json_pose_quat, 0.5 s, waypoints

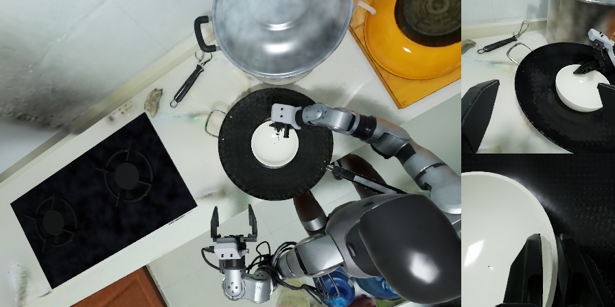R 330 104 51, 28 70 -66, 86 -49 -16, 9. L 154 288 236, 91 -32 -27, -32 -95 5, 82. Camera 246 126 845, 6 18 -98, -41 -89 -19
{"right": {"position": [0.330, 0.104, 0.051], "rotation": [0.267, -0.803, -0.429, -0.316], "gripper": 0.009}, "left": {"position": [0.154, 0.288, 0.236], "rotation": [0.117, 0.790, -0.116, 0.591], "gripper": 0.082}}

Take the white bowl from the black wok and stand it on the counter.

{"right": {"position": [0.329, 0.098, 0.134], "rotation": [0.296, -0.779, -0.435, -0.341], "gripper": 0.000}}
